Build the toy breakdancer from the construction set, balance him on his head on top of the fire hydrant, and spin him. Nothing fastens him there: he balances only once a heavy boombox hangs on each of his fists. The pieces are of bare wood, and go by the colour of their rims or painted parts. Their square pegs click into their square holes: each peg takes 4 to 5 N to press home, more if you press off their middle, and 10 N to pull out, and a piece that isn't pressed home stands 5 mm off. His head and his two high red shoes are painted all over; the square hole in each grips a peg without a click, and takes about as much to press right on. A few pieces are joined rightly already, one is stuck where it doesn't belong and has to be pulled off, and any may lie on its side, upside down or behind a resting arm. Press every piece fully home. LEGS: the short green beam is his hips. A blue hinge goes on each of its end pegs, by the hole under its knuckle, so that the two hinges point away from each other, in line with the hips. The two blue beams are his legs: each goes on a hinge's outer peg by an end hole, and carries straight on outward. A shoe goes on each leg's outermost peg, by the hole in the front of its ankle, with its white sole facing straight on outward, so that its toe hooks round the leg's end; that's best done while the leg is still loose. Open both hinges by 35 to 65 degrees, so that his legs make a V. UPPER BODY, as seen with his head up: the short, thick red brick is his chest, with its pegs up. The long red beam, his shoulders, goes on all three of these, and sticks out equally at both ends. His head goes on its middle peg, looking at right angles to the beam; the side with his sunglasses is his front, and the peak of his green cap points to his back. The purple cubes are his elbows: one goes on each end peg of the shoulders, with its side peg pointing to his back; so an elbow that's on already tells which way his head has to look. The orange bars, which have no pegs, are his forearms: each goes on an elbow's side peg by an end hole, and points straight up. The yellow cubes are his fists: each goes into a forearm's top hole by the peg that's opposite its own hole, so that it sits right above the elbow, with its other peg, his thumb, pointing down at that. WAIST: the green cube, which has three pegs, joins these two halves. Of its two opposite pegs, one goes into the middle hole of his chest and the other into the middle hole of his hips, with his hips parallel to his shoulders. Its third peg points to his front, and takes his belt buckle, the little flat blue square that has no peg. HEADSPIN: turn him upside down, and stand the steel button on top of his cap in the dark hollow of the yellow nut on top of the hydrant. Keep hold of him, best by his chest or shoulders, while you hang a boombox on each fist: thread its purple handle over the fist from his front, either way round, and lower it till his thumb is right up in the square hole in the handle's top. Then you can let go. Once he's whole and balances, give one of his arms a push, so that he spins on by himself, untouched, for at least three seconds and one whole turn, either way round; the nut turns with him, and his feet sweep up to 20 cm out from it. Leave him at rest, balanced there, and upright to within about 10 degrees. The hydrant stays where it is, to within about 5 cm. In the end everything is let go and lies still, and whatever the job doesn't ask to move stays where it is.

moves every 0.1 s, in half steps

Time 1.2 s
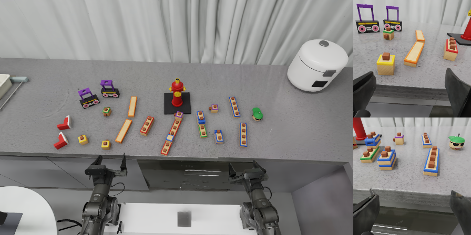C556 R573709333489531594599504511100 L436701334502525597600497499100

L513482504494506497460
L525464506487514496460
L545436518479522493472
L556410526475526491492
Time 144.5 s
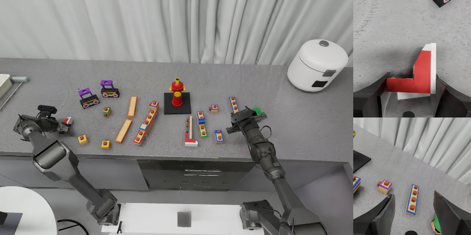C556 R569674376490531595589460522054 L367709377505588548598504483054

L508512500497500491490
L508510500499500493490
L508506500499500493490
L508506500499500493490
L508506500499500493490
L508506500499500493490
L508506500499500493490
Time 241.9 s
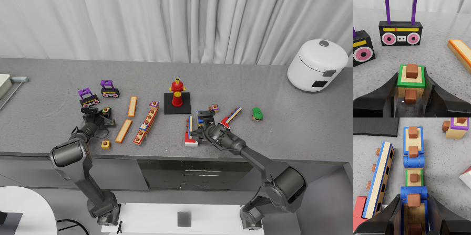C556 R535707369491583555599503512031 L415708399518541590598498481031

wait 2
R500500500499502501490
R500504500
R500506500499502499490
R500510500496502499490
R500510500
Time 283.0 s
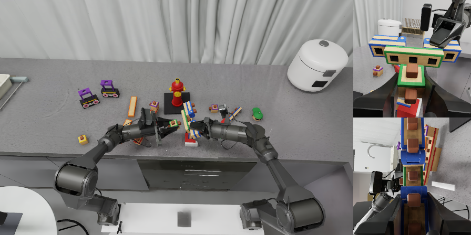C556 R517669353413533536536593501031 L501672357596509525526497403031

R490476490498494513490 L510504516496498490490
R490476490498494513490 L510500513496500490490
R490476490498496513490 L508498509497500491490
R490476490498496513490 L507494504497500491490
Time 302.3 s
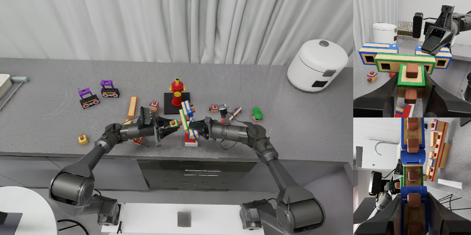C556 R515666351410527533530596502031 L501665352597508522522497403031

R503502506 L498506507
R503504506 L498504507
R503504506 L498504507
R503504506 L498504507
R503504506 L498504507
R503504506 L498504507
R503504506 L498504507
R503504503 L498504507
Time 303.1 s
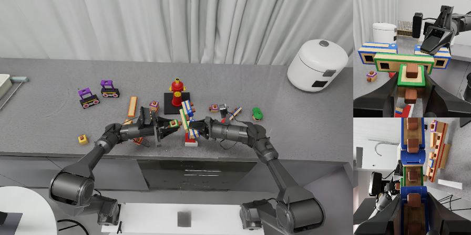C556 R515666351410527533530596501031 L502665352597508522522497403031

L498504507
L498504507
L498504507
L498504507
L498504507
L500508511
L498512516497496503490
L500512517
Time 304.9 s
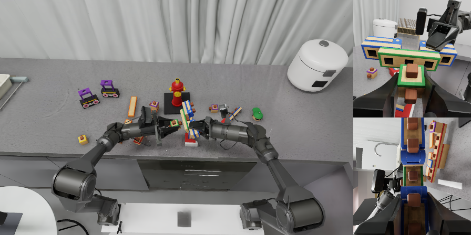C556 R516666352410528533530596501031 L502668354597509522522494403031

L497500511
L497500511
L497500511
L498500510
L497500508
L497502508
L497502508
L497502508
L497502508
L497502508
L497502508
L497502508
L497502508
L497502508
L498504507
L498504507
L498504507
L498504507
L498504507
L500506508
L500506511
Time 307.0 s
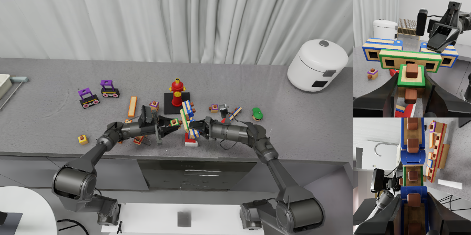C556 R516666352410528533530596501031 L502668355597509522522494403031

L501504513
L500504511
L500504508
L498504507
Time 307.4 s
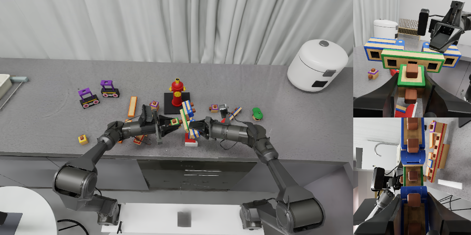C556 R516666352410528533530596501031 L502668356597509522522494403031

L499502504
L497502506
L497502506
L499502504
L499502504
L499502504
L499502504
L499502504
L499502504
L497502506
L499502504
hold
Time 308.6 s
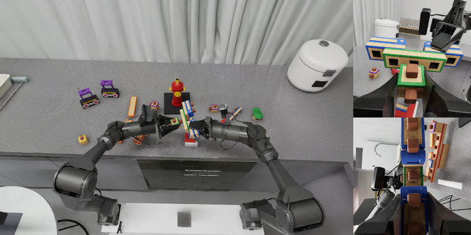C556 R516666352410528533530596501031 L502668356597510522523494403031

hold
L500496497
L501494496503500500490
L502490493
L503488489
L503488489
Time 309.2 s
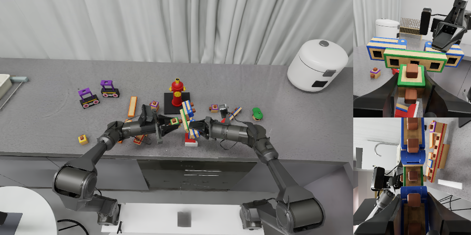C556 R516666352410528533530596501031 L502668356597510523524495403031

L503490489
L504492490
L503494492
L503494492
L503494492
L503494492
L503494492
L503494492
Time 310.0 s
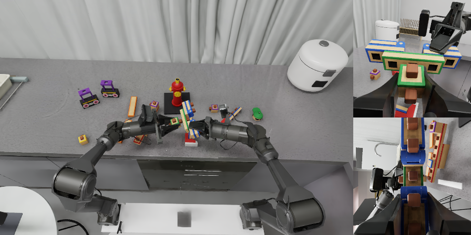C556 R516666352410528533530596501031 L502667356597510523524496403031

L503498494
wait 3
L500504500
L501506501500502500490
L501508501
L504510501497502500490
L504510501
L501510501
L501508501
L501508501
L500508503
L500508503
L501508501
L501508501
L500508503
L500508503
L501508501
L500508503
L500508503
L501508501
L501508501
L500508503
L500508503
L501508501
L500508503
L500508503
L500508503
L501508501
L501508501
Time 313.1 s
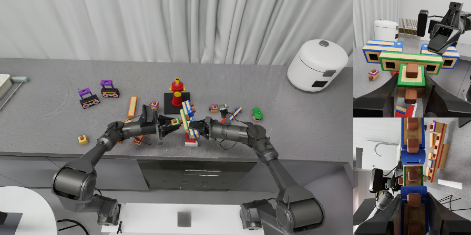C556 R516666352410528533530596501031 L503667355597510522523495403031

L501506501
L501506501
L503508503
L504510504
L507506504497504500490
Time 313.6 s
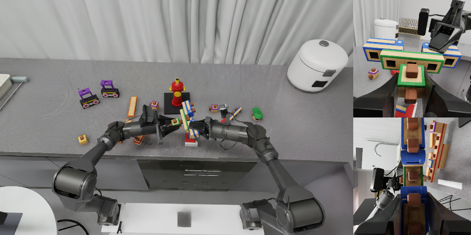C556 R516666352410528533530596501031 L503668356597510522523494403031

L508502503
L511498503
L511496500501504499490
L510498499
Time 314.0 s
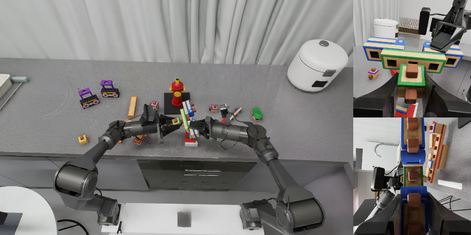C556 R516666352410528534530596501031 L504668357597510522522494403031

L509498497
L509498497
L509498497
L507496496
L507498496
L507498496
L507496496
L507498496
L507498496
L507496496
L507498496
L507496496
L507496496
L507498496
L507498496
L507498496
L507498496
L507498496
L507498496
L507496496
L504498496
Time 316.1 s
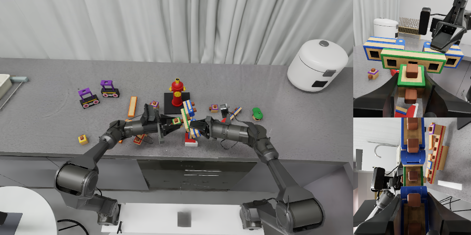C556 R516666352410528535530595501031 L504668357597510522522494403031

L504498496
L504496496
L496498493
L490498490500500500490
L486498488500498500490
L486498488
L487498490
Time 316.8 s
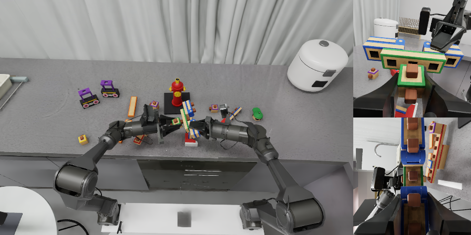C556 R516666352410528534530596501031 L504668356597510522523494403031

L494498494
L500496497503502500490
R501500504 L506494500
R501500504 L508492500503504500490
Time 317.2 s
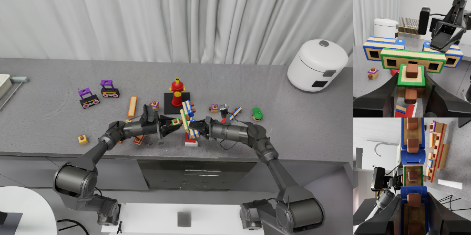C556 R516666352410528533530596501031 L503668356597510522523494403031

R501500504 L508492500
L510492499
L509492497
L507492496
L507492496
L507492496
L507492496
L507492496
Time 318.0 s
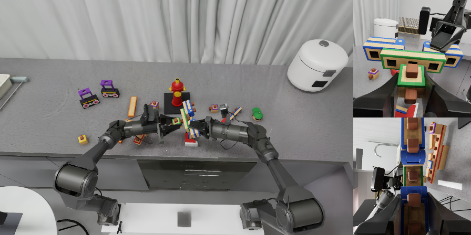C556 R516666352410528534530596501031 L504668357597511522522495403031

L507494496
L507494496
L507494496
L499494493
L492496491501500499490
L486494488501498499490
L488496487
L489496491
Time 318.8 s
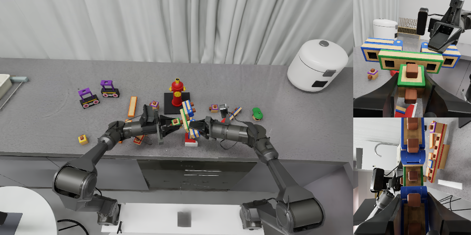C556 R516666352410528534530596501031 L503667355597510521522495403031

L492498497
L496498501
L500498503501500499490
L504496504
L508494506501502499490
L508494506
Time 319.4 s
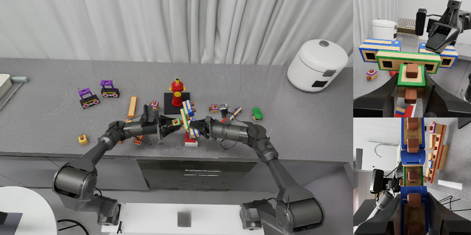C556 R516666352410528534530596501031 L504667355597510521521495402031

L506494506
L503494503
R499500496 L503494500
R499500496 L503494500
L501494501
R499500496 L501494501
L503494500
L499498501
L494502503500498500490
L491504503497496500490
L489508505
L484512507496494501490
L486510505496494501490
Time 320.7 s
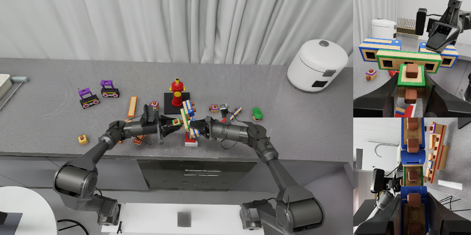C556 R516666352410527534529596501031 L504668355597510520521494402031

L486508508497494500490
L487506507
L487506507
L489506508499494501490
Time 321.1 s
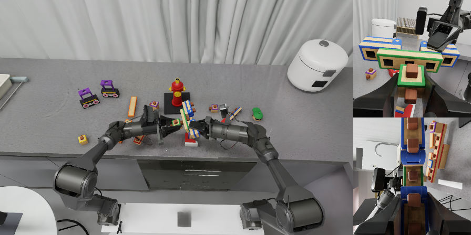C556 R516666352410527533529596501031 L504668355597510520521494402031

L489504508
L487504510499494501490
L489504508
L489504508
L489504508
L487504510499494501490
L487504510499494501490
L490504507
L490504507
L491504506
L490506507
L490506507
L490506507
L490506507
L491506506
L493504504
L496502504
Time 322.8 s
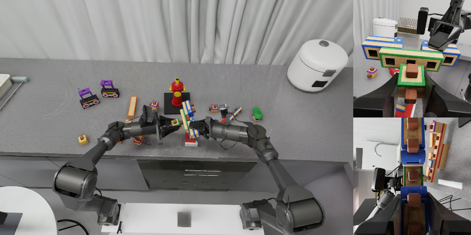C556 R516666352410528533529596501031 L503668355597510521522494403031

L496502504
L497502506
L499502504
L497498503
L499496501503498500490
L499492501
L499490501504498499490
L499492504
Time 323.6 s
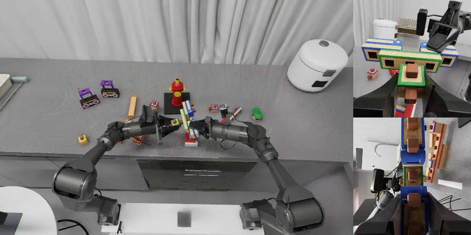C556 R516666352410528534529596501031 L503668355597510521522494403031

L499494504
L499496504
L499496504
L499496504
L499496504
L499496504
L499498504
L499500504
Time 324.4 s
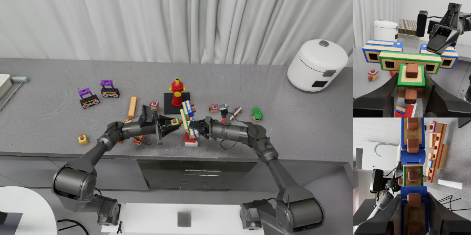C556 R516666352410528534529596501031 L503667355597509522523495403031

hold
L500502506
L500504506
L500504508499500501490
L500506508
L500506508
L501506507
L501506507
L501506507
L501506507
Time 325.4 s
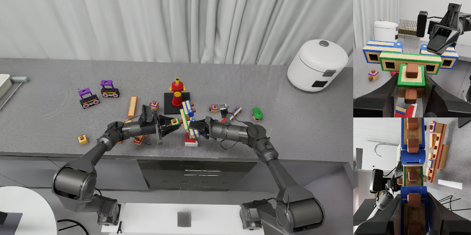C556 R516666352410528534529596501031 L503667355597509522523495403031

L501506507
L500506506
L500504503
hold
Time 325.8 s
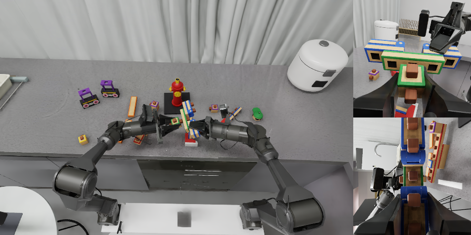C556 R516666352410528534529596501031 L503667356597509522523495403031

hold
L501502499
L504502499
L506500500
L507500502501502501490
L510498502
L513498499500504500490
L510500496
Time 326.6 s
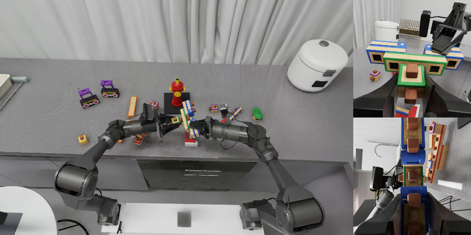C556 R516666352410528534530596501031 L503667357597509522523495403031

L509500494
L509500492
L509500492
L509500492
L509500492
L509500492
L507500493
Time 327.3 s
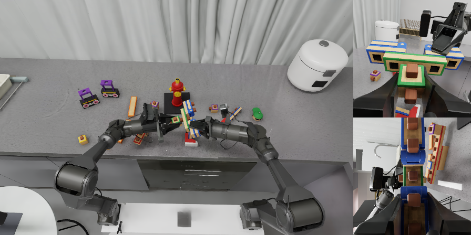C556 R516666352410528535530595500031 L503667358597509522523495403031

L507500493
L506498492
L504498493
L503496494
L503496494
L503496494
L503496494
L503496494
L503496494
L494498491
L490500490500498500490
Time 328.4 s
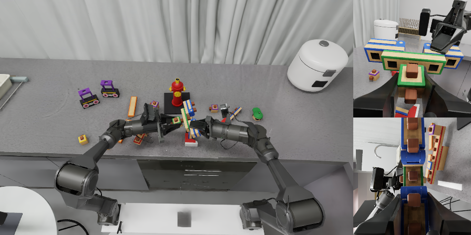C556 R516666352410528535530596501031 L504668357597510522522495403031

L485502490
L486500491
L487500496
R501500504 L493500501
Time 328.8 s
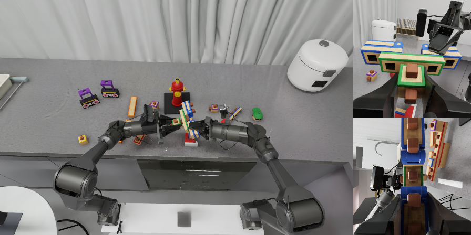C556 R515666351409527532529596501031 L504667355597509520521495402031

R504500507 L497502506500498500490
R506500509 L501500507
R504500510 L504498510501500501490
R505500511 L504500510
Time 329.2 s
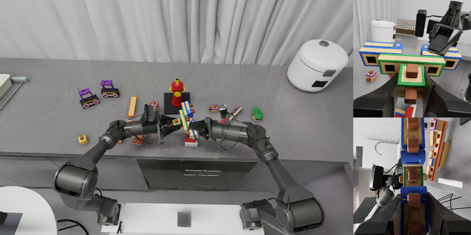C556 R515666351409527532529596501031 L504667356598509520520496402031

R505500511 L500500508
R506500509 L498500507
R504500507 L497500506
R504500507 L497500506
R504500507 L497500506
R504500507 L497500506
R504500507 L497500506
R504500507 L497500506
R504500507 L499500504
R503500506 L499500504
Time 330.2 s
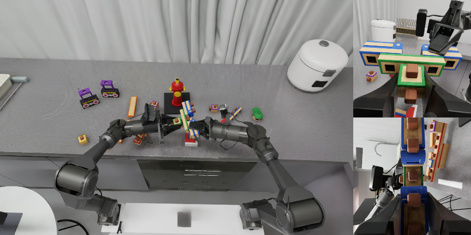C556 R516666352410528533529596501031 L505667356598510520520496402031

R501500504
hold
R493506490499496499490 L507488499501502496490
R483510477496488499490 L514476497503504492490
R477514467493484498490 L519470493504506490490
R470518460492480500490 L519464490504506490490
R470520457492478500490 L514464489503506489490
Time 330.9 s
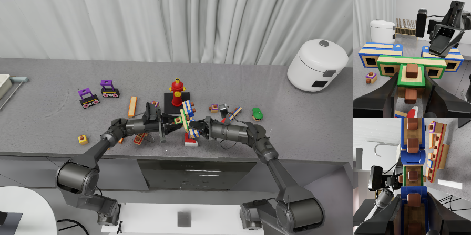C556 R516666352410528534530595501031 L506667357598510519519497402031

R466522450490474498490 L516460485504506487490
R461524443489472500490 L519456482506506486490
R459526440489470500490 L520452481506508486490
R457526436486468500490 L520450481505508485490
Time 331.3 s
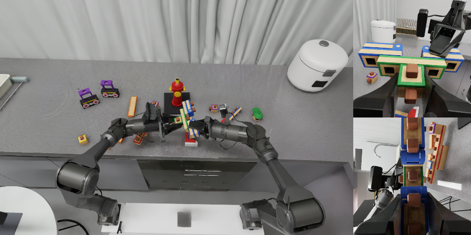C556 R516666352410528534530595501031 L506667357598510519520497402031

R455528430486464500490 L523446478506510483490
R450530426484462501490 L524442476506510483490
R448530423483462500490 L525440474507510482490
R449530421483462500490 L525442474507510482490
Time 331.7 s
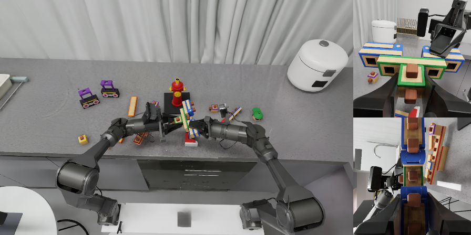C556 R515666353411528535531595501031 L506667358597510520521497402031

R451530420482462501490 L526442472507512482490
R451530420482460501490 L525442471506512480490
R451530420482460501490 L525440471506512480490
R451530420482460501490 L526442469505512482490
R451530420482460501490 L526442469505512482490
R451530420482460501490 L526442469507512482490
R452530418482460501490 L526442469507512482490
R451530417482460501490 L526440469507512482490
R451530417483460503490 L526442469506514480490
R463522436486468503490 L520454475505510485490
R473518449490476501490 L515464478503510489490
R478514457490480501490 L512470480502508490490
R480514459490480501490 L512470480502508490490
R484510466493484501490 L509476483503506492490
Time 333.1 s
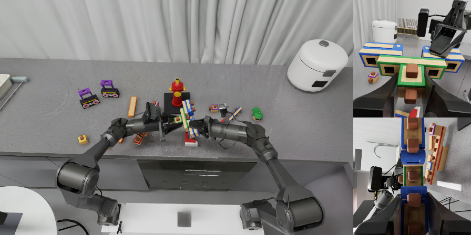C556 R515666353411528535530595501031 L506667358597510520521497402031

R488508473493488501490 L506482486502506493490
R490506479494490500490 L504486487500504494490
R493504481496492501490 L503488489
R496504487496496501490 L502492490500502497490
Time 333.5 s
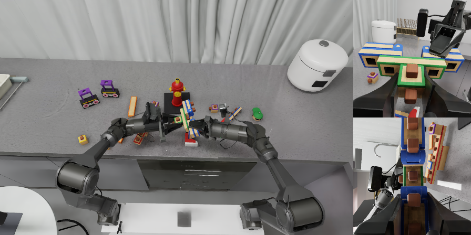C556 R516666353410528534530595501031 L506667357598510520520497402031

R500502492497498500490 L500496492
R501500496499500501490 L499500496
R503500497 L497500494499500499490
R503500497 L497500494
R501500496 L499500496
R501500496 L499500496
R501500496 L497500494
R501500496 L497500494
R501500496 L499500496
R499500496 L499500496
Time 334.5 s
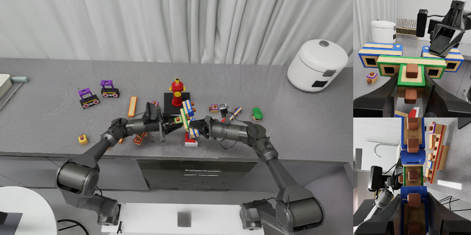C556 R516666352410528534530595501031 L506667357598510519520497402031

L497500497
L496500496
L497500497
L497500497
L496500496
L496500496
L497500497
L497500497
L497500497
L496500499
L496500499
L496500499
L496500499
L497500497
L497500497
hold
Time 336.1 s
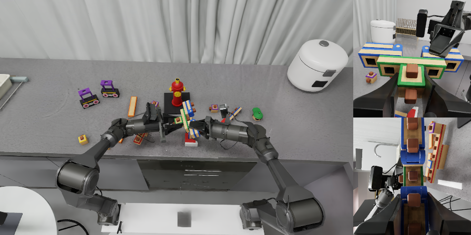C556 R516666352410528534530596500031 L506667357598510519520496402031

L496498499
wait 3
R503500503501502499490 L497500500
R504502504
R504502504501502499525
R503502503501502499525
R503502503501502499520
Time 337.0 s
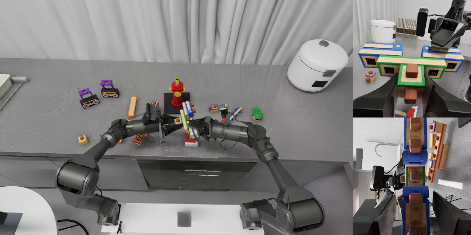C556 R516666352410527534529596500053 L506667357598510519520495402031

R501504504 L499496501
R501506504 L499496501
R501504504
R503506506
R504506507
R504506507
R503506506
R503506506
R503506506
R503506506
R503506506
R504506507
R504506507
R503506506
R503506506
R503506506
R503506506
R503506506
R503506506
R503506506
R503506506
R501504504
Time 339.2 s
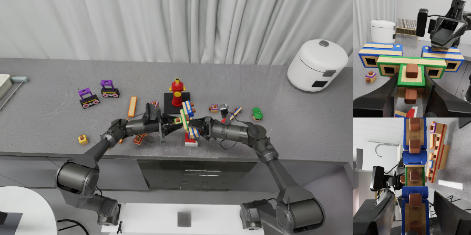C556 R516666352410527534529596501054 L506667357598509519520495402031

R501504504
R501504501
R501504501
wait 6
R524496491 L497492497503500500490
R547490482 L497484494506500500490
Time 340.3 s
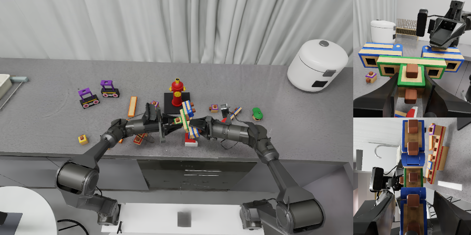C556 R518666352411528535530595501054 L506666357598509519520496402031

R557458501497504494500 L493472490510498499490
R553428524494508491500 L492466486511498497490
R543404550493516490500 L490464484513498499490
R537398567490524490500 L490466484513498499490
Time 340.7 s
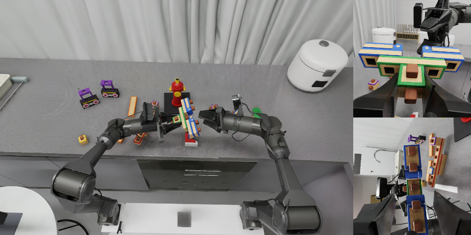C556 R526653356414532539535594499054 L504660354598506521521503402031

R537406578487532493500 L490466484511498497490
R539410584489538494500 L490466484511498497490
R535446586488540487500 L490468484511496497490
R528478587486540483500 L489468486513496499490
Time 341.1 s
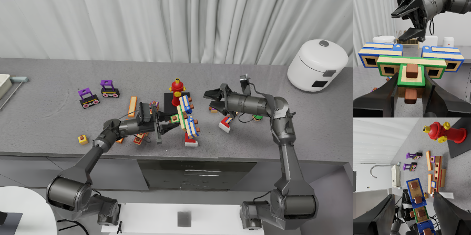C556 R530642367423542548541590486054 L503654350598502521521510403031

R513536574485530473500 L490470487513496499490
R502572562486524466500 L489472488510496499490
R495594549491516462500 L489472488510494499490
R492596541497512459500 L489474488510494499490
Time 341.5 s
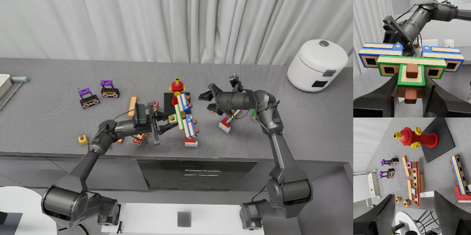C556 R528657373437563545558577473054 L501647346598498522522517404031

R492592535501508458500 L489474488510494499490
R494590531505504456500 L489476491510494499490
R494584528511502456500 L489478491510494499490
R494576528514500456500 L490478493510492499490
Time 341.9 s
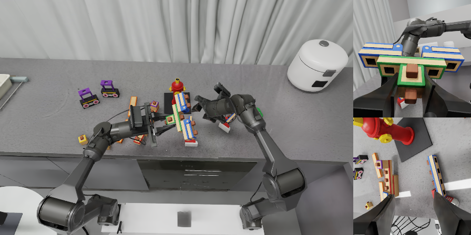C556 R525676372453580538576559471054 L499641341597494522522525406031

R494566528519498457500 L490480493510492499490
R494560525522494457500 L489480494508492500490
R491552525528492457500 L489482497508490500490
R491546525530488457500 L489482497507490499490
